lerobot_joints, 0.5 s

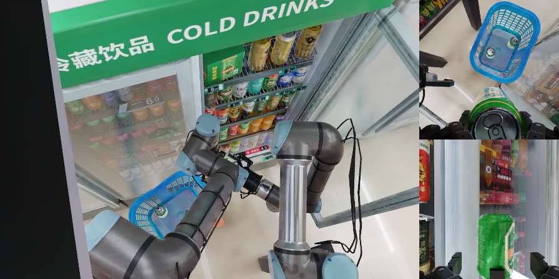R joints 71 -13 127 -295 -29 1, 483 -85 19, 75 67 1, -67 75 0, 88. L joints 45 -61 98 -126 -90 3, 529 -40 51, -1 0 -100, 74 67 0, 67. Camera 160 63 1302, 32 -10 -94, -28 -96 0
{"right_j1.pos": 70.7, "right_j2.pos": -13.2, "right_j3.pos": 127.0, "right_j4.pos": -294.5, "right_j5.pos": -29.0, "right_j6.pos": 0.6, "right_grip.pos": 100, "left_j1.pos": 44.6, "left_j2.pos": -61.1, "left_j3.pos": 97.7, "left_j4.pos": -126.0, "left_j5.pos": -90.1, "left_j6.pos": 2.6, "left_grip.pos": 77}

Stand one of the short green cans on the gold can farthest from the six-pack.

{"right_j1.pos": 71.1, "right_j2.pos": -12.9, "right_j3.pos": 126.8, "right_j4.pos": -294.5, "right_j5.pos": -29.3, "right_j6.pos": 0.6, "right_grip.pos": 100, "left_j1.pos": 44.6, "left_j2.pos": -61.3, "left_j3.pos": 97.4, "left_j4.pos": -125.8, "left_j5.pos": -90.1, "left_j6.pos": 2.6, "left_grip.pos": 51}
